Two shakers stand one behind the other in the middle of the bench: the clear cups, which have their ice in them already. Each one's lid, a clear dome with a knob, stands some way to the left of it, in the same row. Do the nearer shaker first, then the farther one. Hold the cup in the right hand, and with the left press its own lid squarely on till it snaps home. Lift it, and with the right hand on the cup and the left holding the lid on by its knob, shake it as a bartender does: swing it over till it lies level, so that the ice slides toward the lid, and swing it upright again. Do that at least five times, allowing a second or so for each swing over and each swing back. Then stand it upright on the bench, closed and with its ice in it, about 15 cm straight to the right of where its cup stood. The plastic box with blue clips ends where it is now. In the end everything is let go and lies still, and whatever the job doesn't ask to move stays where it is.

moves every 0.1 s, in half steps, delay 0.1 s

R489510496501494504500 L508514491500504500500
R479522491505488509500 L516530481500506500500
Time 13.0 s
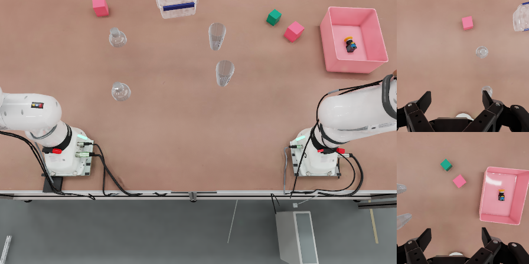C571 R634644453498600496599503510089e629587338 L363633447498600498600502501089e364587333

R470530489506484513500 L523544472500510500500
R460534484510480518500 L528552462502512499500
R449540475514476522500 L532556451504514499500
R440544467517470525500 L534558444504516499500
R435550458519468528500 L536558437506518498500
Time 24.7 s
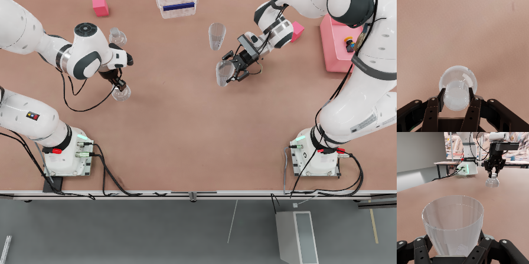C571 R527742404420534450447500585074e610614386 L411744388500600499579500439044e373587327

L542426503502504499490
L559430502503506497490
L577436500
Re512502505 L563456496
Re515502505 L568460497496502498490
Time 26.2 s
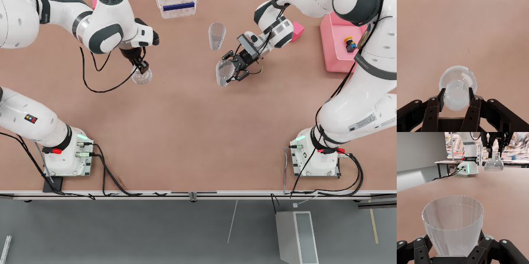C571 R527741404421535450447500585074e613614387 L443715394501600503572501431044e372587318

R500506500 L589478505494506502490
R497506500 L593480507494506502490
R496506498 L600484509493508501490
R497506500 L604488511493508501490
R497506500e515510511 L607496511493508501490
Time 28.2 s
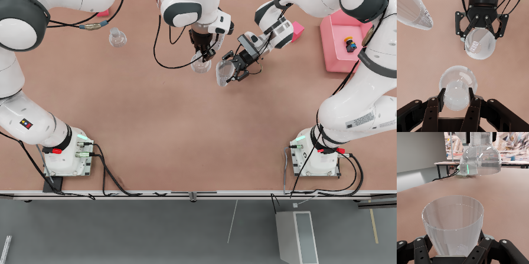C571 R527742404421534450447500585074e619616390 L508706404500600503557502418044e401604357

L587526509493504501490
L579526509494504500490
R503502497 L570526508494504500490
R502502496 L565524508494504500490
R499502496 L556522504496502501490
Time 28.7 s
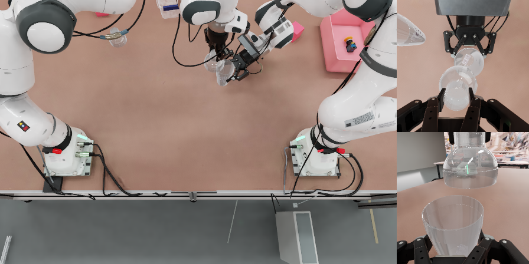C571 R527742405420534450447500585074e621616390 L520707406500600502555502417044e411613362

Re517504504 L551524504496502501490
Re521504506 L545524503496502501490
L541524502493502501490
R504500499 L538524501493502501490
R504500499 L535524501494504500490
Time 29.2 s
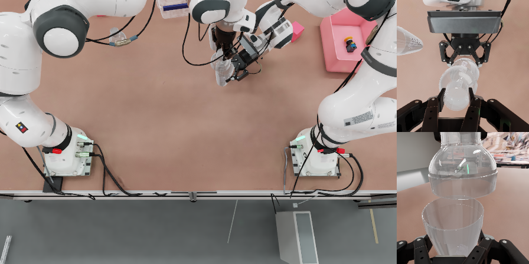C571 R527742405420534450447500585074e623617391 L526707406500600502555502416044e416619363

R502500496 L535526501496504501490
L534526500496504501490
Re514504504 L528524499496504501490
Re514504504 L523524499494504500490
L516524500494504500490
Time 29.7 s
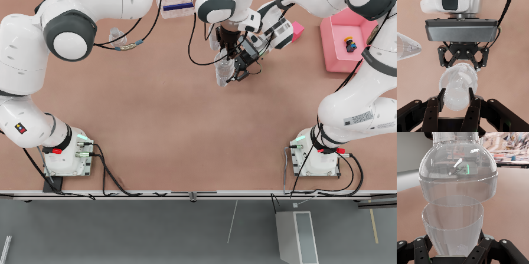C571 R527742404421535450447500585074e624617391 L530707407500600502555502416044e419622363

L511524498496504501490
L509524498496504501490
L510524497496504501490
L510522497496504501490
L509516498
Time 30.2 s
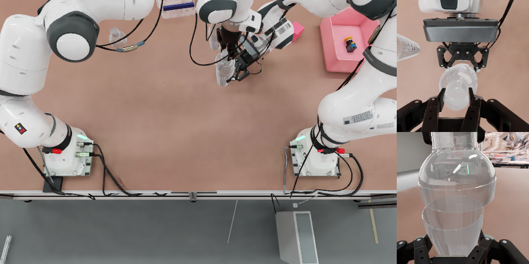C571 R527742404420534450447500585074e625617392 L530709407500600501554501416044e420624364

L507508499
hold
L500494500
L497494497
L497496497
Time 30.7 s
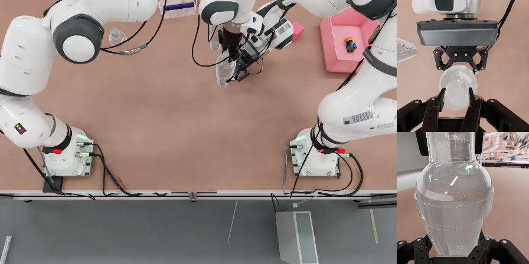C571 R527742404420534450447500585074e625617392 L532711407500600500553500415044e421626364

L496498495
L496498498
L496498498
L494498500
L494498500
L494498500
L494498500
L494498500
L494498500
L494498500
L494500500
L494500500
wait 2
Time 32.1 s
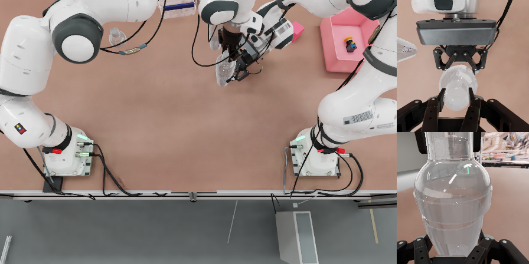C571 R527742404420534450447500585074e625617392 L531710407499600500553500415044e421626364

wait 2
L504500499
L504500499
L507502496
L509506495
L509514495
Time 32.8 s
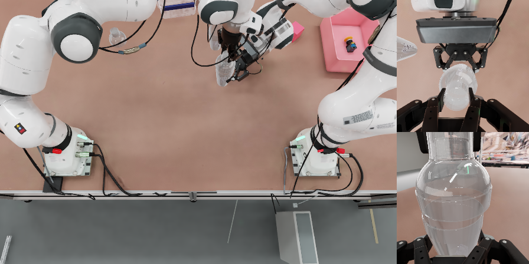C571 R527742404420534450447500585074e625617392 L531710406499600500553500415044e421625364

L509522498
L509528498
L508532501
L507536502
L504540502
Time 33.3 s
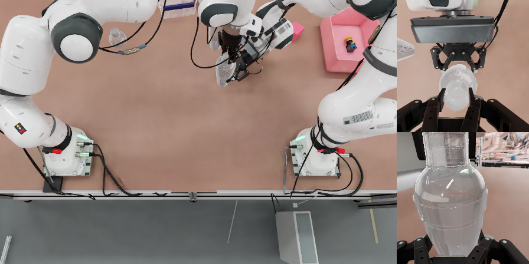C571 R527742404420534450447500585074e625617392 L531712406500600500552500415044e421625364

L505542503
L505544503
L505542503
L505538503
L505536503
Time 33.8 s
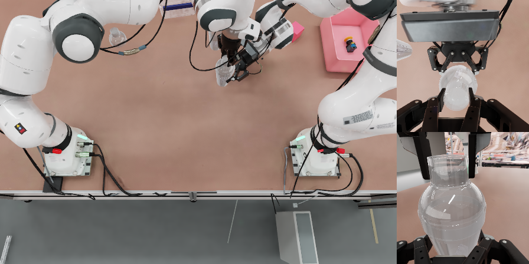C571 R527742404420534450447500585074e625617392 L531717406500600500552500414044e421626365

L505534503
L505536503
L505540503
L504546502
L504550502
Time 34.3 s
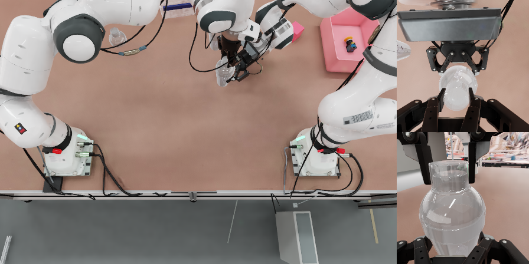C571 R527742404420534450447500585074e625617392 L531718406500600500552500414044e421627365

L504554502
L504558502
L504560502
L504560502
L504566502
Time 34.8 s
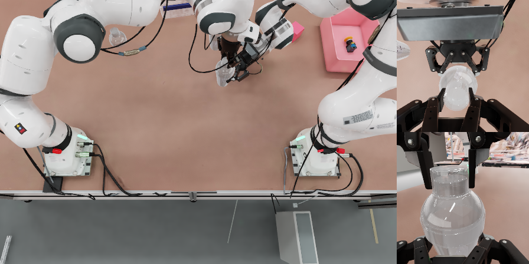C571 R527742405420534450447500585074e625616390 L531719406501600501552500414044e420626365

L504572502
L504576502
L504582502
L504588502
L500500500500500500490
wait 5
R500466500 L500476497
R500432500 L502446499
R510400484487500490490 L503416495485500492490
R521376469473500481490 L508396488469500482490
R531370453461502470490 L513392481455500472490
R537376447456500464490 L514400480449502468490
R535388446455500463490 L514414480446502468490
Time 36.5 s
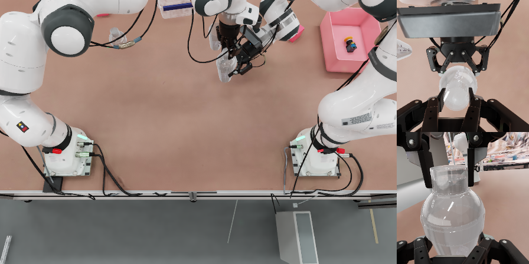C571 R529723401423531444447519583074e625607382 L531701406510599486552483416044e415621367

R531400447455500463490 L511426480446502468490
R522412449456500467490 L510440487446502468490
R516418452454500468490 L509450492447502466490
R508428457456498470490 L504462499446500465490
R501434462456498470490 L501474502445500463490
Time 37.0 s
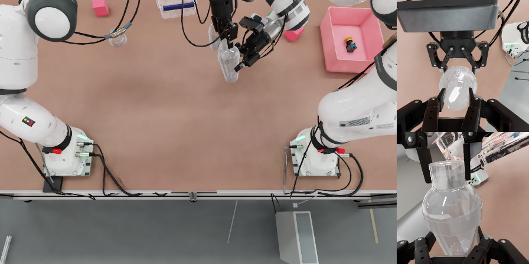C571 R533708393430528434456555571071e624599371 L528686403527587458545450426044e405620374

R494442468456498470490 L498488504445500463490
R491446474456498470490 L497496508445498463490
R485446479456498470490 L494498511445498463490
R479444484454498471490 L489496512445498463490
R472442489455498472490 L486494515445498463490
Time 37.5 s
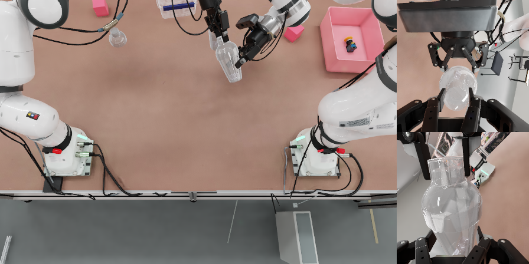C571 R532699387434520427470582549071e623598370 L524683404541563434533422447044e397624383

R469440495455498472490 L482494516445498463490
R463438500454498474490 L480492517445498463490
R459438504452498475490 L479492518445498463490
R454436508451500476490 L477490520446498462490
R451434513451502479490 L477490522445498460490
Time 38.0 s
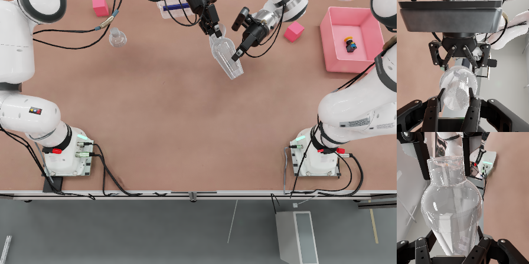C571 R530690385439513422488596526071e622598370 L519681405549534420518406471044e390632392

R449434517451504479490 L478488524445496460490
R450434522449504478490 L480486525443496462490
R451432526449504478490 L482486526443496462490
R451432529449504478490 L484484527443496462490
R454434532449506478490 L488482529445496460490
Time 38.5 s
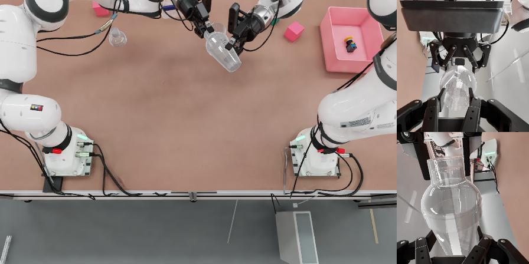C571 R524678386440499420510599492071e622600372 L512679407552494415498400506044e384646399

R455436536449506478490 L492482531445494460490
R464472531478506495490 L498492528473494478490
R473508523507506515490 L504500526502494496490
R476532518529506528490 L507504523526494509490
R478548514543504537490 L507508520543496519490
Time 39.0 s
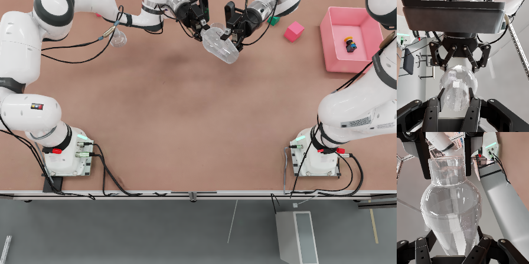C571 R522673387439493421517596478071e621601373 L510678408551477417488403520044e383653401

R479560513552504539490 L509512516550496528490
R479568513556502541490 L510516515553496531490
R479570515558502540490 L510520512551494532490
R477572517558500540490 L512522511551494532490
R476570521557500538490 L511524509551494532490
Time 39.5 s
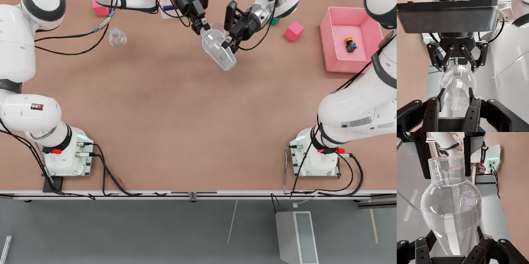C571 R521682388439502421498600504071e621601375 L510679409551508415503400492044e383642398

R473570523557500538490 L509526511551494532490
R469566529557500538490 L510526512550494531490
R466564531557500538490 L509526513550494531490
R465560536557500538490 L507526515550494531490
R463558537557500538490 L507524515550494531490
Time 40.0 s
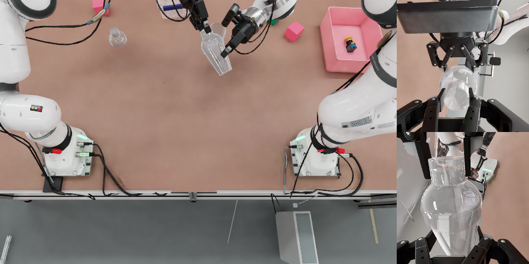C571 R520693391437515424479591535071e620602376 L510681409546544423522410462044e386627390

R461552541557500538490 L507524515553494531490
R458548544557500538490 L506524516553494531490
R457544548557500538490 L504522517552494529490
R455538549557498538490 L504522517550496531490
R452534552557498538490 L503520519550496531490
